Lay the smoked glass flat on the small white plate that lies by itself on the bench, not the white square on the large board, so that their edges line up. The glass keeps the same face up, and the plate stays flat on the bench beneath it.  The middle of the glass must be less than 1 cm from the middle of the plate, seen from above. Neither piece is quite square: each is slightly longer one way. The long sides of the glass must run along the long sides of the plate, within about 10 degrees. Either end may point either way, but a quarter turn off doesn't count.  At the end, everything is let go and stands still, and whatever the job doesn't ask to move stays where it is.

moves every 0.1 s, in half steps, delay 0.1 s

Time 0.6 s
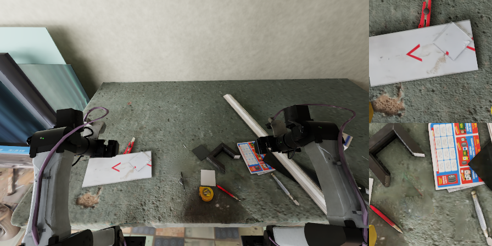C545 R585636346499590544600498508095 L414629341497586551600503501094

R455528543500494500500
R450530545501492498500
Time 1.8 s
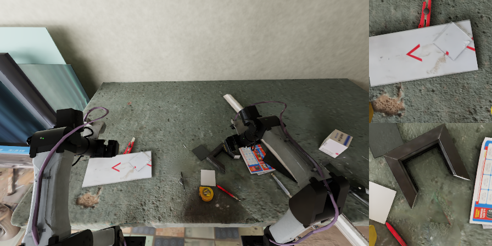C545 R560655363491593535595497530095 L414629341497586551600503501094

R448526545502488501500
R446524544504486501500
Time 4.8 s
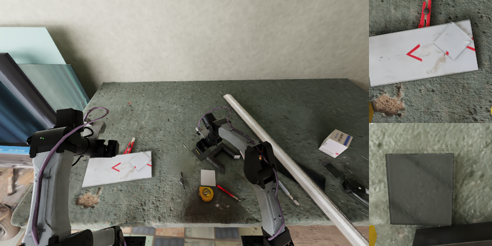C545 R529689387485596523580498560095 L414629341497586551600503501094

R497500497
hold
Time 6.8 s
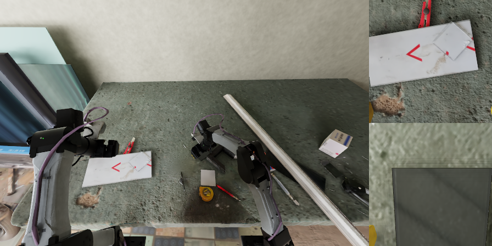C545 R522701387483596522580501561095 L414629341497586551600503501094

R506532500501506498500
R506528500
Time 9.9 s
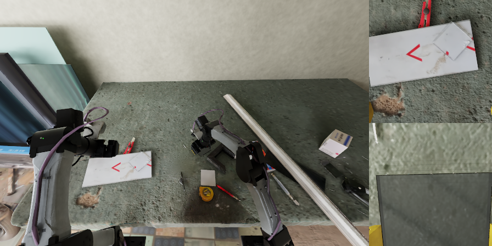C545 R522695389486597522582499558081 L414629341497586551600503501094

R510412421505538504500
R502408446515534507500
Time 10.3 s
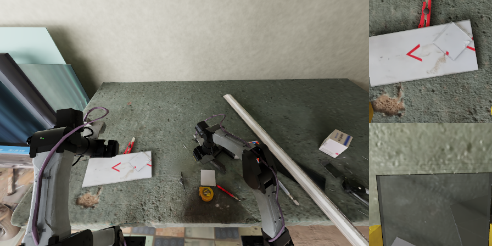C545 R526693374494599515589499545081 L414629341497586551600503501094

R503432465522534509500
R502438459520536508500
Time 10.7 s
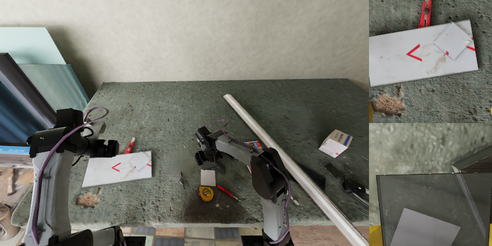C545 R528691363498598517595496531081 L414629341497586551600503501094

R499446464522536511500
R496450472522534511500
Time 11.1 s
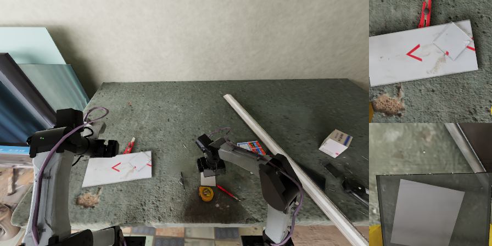C545 R530690352502598519599495515081 L414629341497586551600503501094

R495456496520524510500
R494460500520522510500
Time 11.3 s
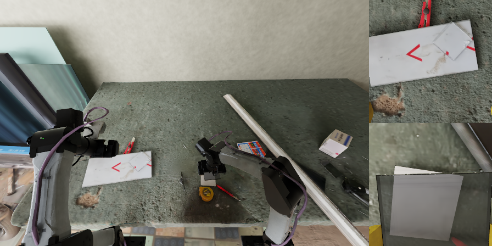C545 R531691347505598519600494508081 L414629341497586551600503501094

R494462500520520510500
R491462501518516508500
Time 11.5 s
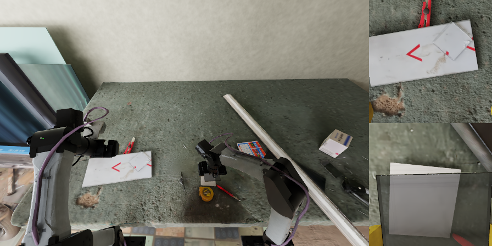C545 R532692346506598520600494503081 L414629341497586551600503501094

R490460505520514508500
R491460510520512510500
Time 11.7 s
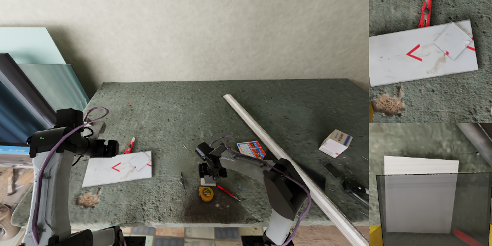C545 R532693344507598520600493499081 L414629341497586551600503501094

R491460508518512510500
R491460508518510510500
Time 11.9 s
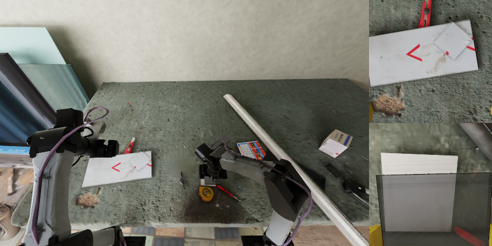C545 R532693342507598520600493497081 L414629341497586551600503501094

R488458511518508508500
R489456515518506508500
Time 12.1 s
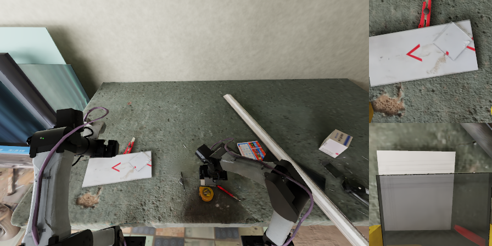C545 R533694341508598520600493495081 L414629341497586551600503501094

R487454521518504508500
R489454522518504510500
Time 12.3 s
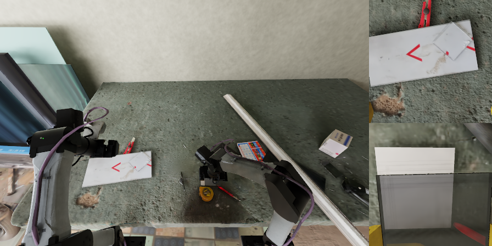C545 R533694341508598521600493494081 L414629341497586551600503501094

R489454522516502509500
R488454519516502509500
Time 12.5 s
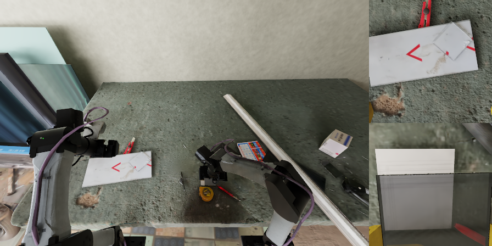C545 R533694341508597521600494493081 L414629341497586551600503501094

R488458519515502507500
R491470516511500506500
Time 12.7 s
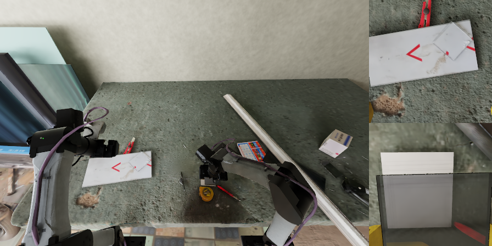C545 R532691342506597524600496492081 L414629341497586551600503501094

R492484512506500502500
R493492508
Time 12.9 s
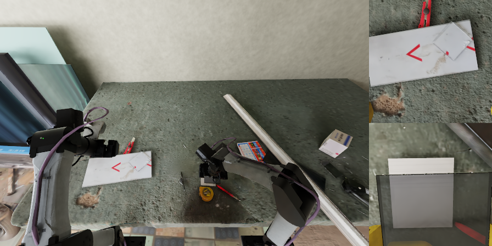C545 R532689343505596527600497492081 L414629341497586551600503501094

R494496505
hold
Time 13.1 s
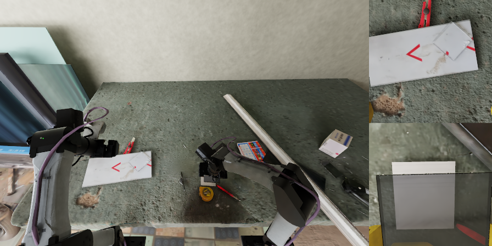C545 R531688344505596528600498492081 L414629341497586551600503501094

R501504496
R503506497
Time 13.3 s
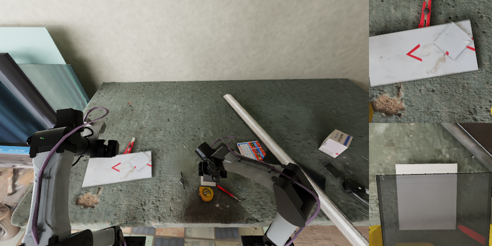C545 R531688344504596528600498492081 L414629341497586551600503501094

R503506497
R503506497
R503506497
R501506498
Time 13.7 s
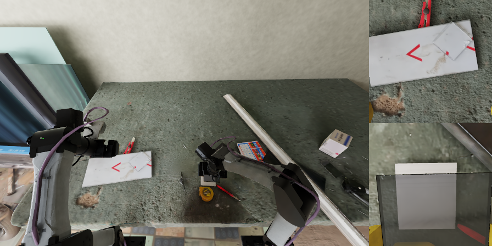C545 R531688344505596528600498492081 L414629341497586551600503501094

R501506498
R501504498
R501504498
R494530505
R488552511
R485564514499502502500
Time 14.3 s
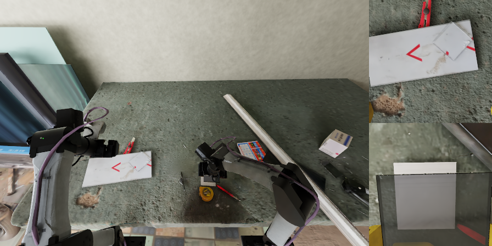C545 R531689344505596528600497492081 L414629341497586551600503501094

R486562512
R486548510
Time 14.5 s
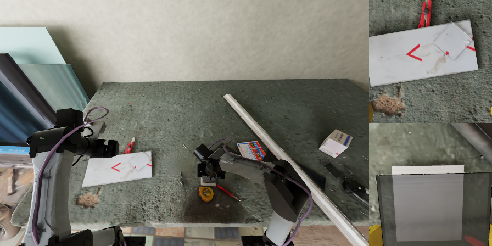C545 R530694345506596526600496492081 L414629341497586551600503501094

R489530509
R492526506
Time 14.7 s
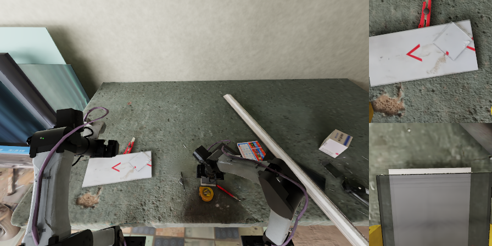C545 R529697346506596526600496491081 L414629341497586551600503501094

R496528499
R499532496
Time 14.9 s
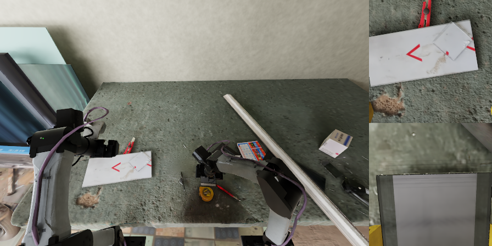C545 R528698347505596528600497491081 L414629341497586551600503501094

R501532496
R499528496
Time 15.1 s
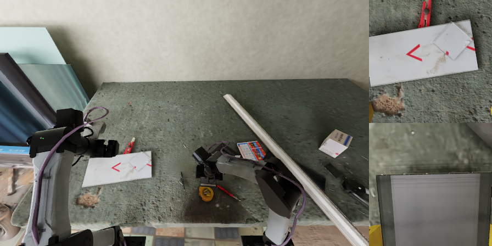C545 R528700347505596528600497491081 L414629341497586551600503501094

R499526497
R499528496
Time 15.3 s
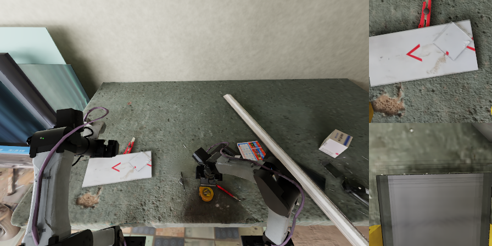C545 R528702347505596528600497491081 L414629341497586551600503501094

R501524496
R502518494
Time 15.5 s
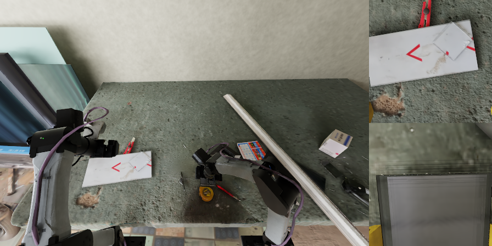C545 R528703347505596528600498491081 L414629341497586551600503501094

R502512494
R502510494
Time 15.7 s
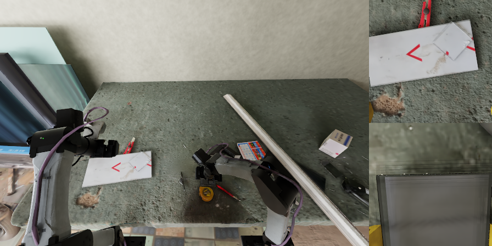C545 R528704347505596528600498491081 L414629341497586551600503501094

R502512494
R502512494
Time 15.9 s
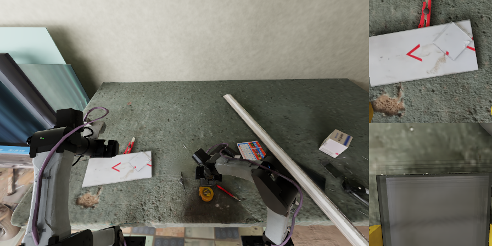C545 R528704347505596528600498491081 L414629341497586551600503501094

R502510494
R501506496
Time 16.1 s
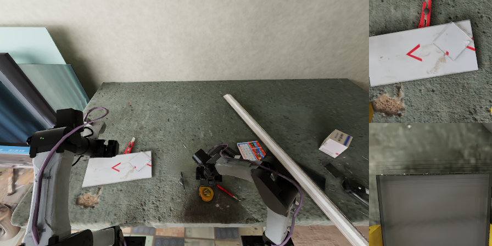C545 R528704347505596528600498491081 L414629341497586551600503501094

R501506496
R501504496
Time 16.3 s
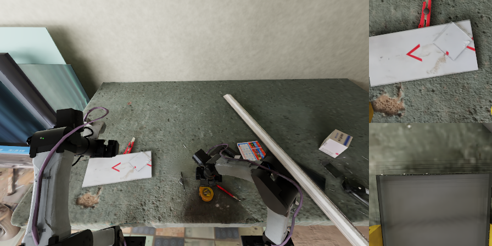C545 R528704347505596528600498491081 L414629341497586551600503501094

R501506496
R501504496
R501504496
R501504496
R501504496
R501504496
R501504496
R501504496498500499514
R501504496498500499508
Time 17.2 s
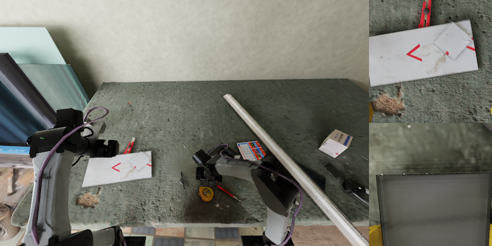C545 R528704347505596528600498491083 L414629341497586551600503501094

R499504497
R498500499
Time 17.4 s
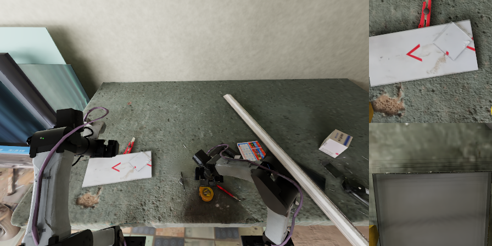C545 R529705346505596528600498491090 L414629341497586551600503501094

hold
hold
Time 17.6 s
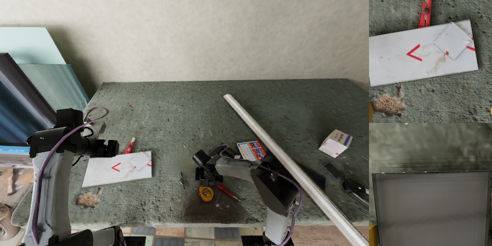C545 R529705346505596528600498491089 L414629341497586551600503501094

hold
R498484499
R498468499
R498426499
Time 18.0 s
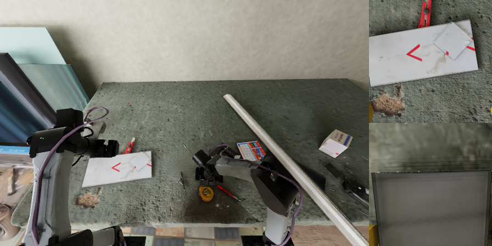C545 R529705346505596527600497491089 L414629341497586551600503501094

R497388503
R497364484503500503506
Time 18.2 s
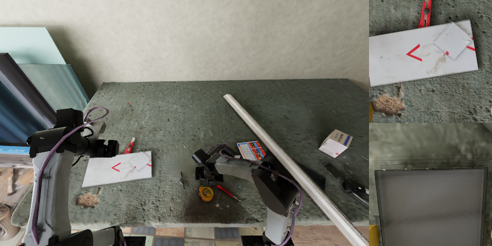C545 R529702346506596526600496491089 L414629341497586551600503501094

R499356464503500503506
R506398460
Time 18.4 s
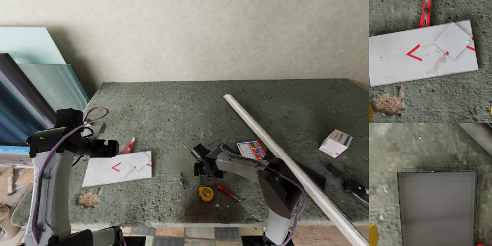C545 R527692346504596528600498491092 L414629341497586551600503501094

R511442470
R517476485
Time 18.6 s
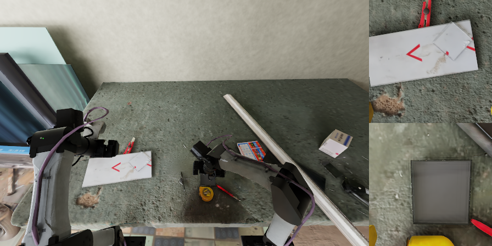C545 R526684343503596528600499492094 L414629341497586551600503501094

R514484494
R509482499
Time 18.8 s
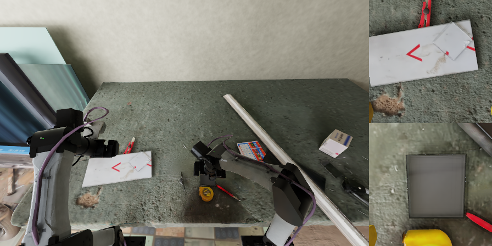C545 R527684342505596526600497492094 L414629341497586551600503501094

R506482502
R503482503
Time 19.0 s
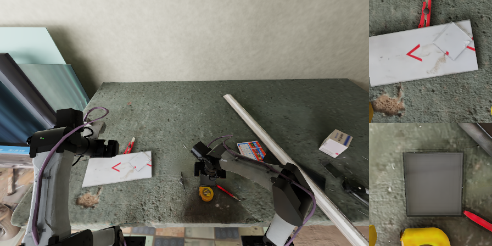C545 R527684341506597525600496492094 L414629341497586551600503501094

R503482505505502504500
R500482506505502504500
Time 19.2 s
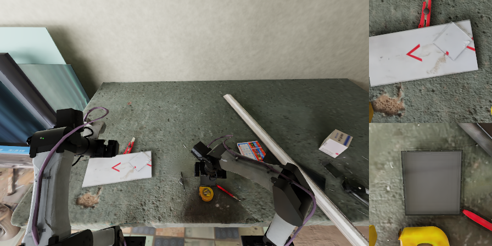C545 R528684341506597525600496492094 L414629341497586551600503501094

R500486506
R499494504
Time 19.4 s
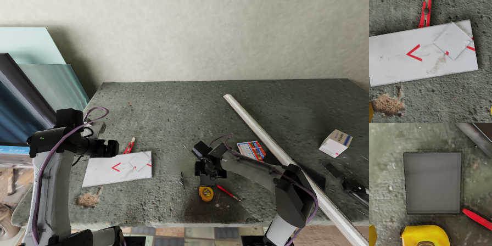C545 R528682341505596526600498491094 L414629341497586551600503501094

hold
hold
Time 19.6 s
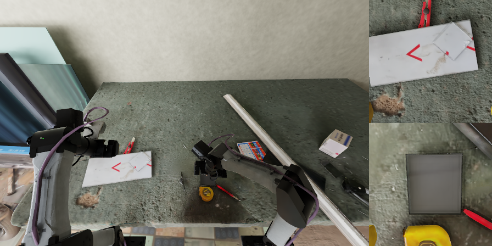C545 R527682342504596527600498491094 L414629341497586551600503501094

hold
hold
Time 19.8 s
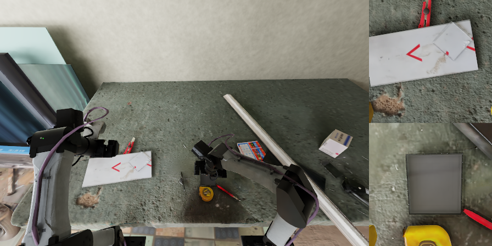C545 R527682342504596527600498491094 L414629341497586551600503501094

hold
hold
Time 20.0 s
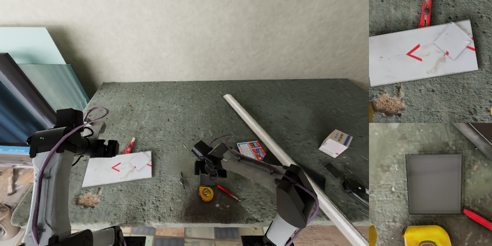C545 R527682342504596527600498491094 L414629341497586551600503501094

hold
hold
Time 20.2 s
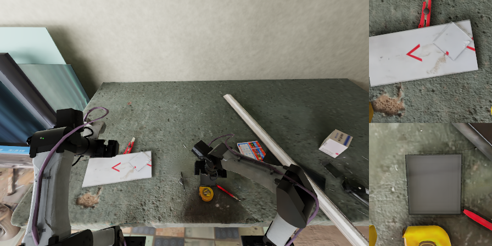C545 R527682342504596527600498491094 L414629341497586551600503501094

hold
hold
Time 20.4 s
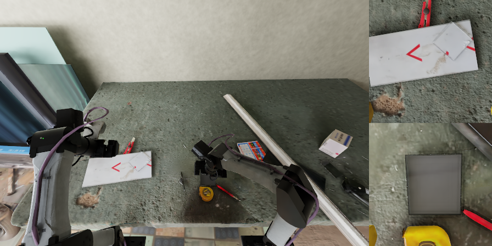C545 R527682342505596527600498491094 L414629341497586551600503501094

hold
hold
